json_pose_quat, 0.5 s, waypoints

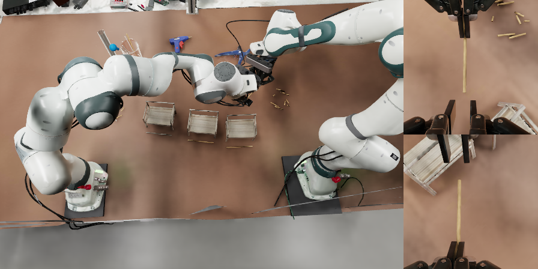R 379 -284 109, -41 18 -89, 68 71 -17, 3. L 295 -198 136, 16 -33 -93, -69 -71 13, 20. Camera -224 12 1145, 34 -2 -94, -5 -100 0
{"right": {"position": [0.379, -0.284, 0.109], "rotation": [0.231, -0.381, -0.895, -0.003], "gripper": 0.003}, "left": {"position": [0.295, -0.198, 0.136], "rotation": [0.125, 0.915, -0.357, 0.137], "gripper": 0.020}}

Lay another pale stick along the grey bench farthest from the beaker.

{"right": {"position": [0.379, -0.284, 0.108], "gripper": 0.000}, "left": {"position": [0.314, -0.221, 0.108], "rotation": [0.124, 0.916, -0.357, 0.135]}}
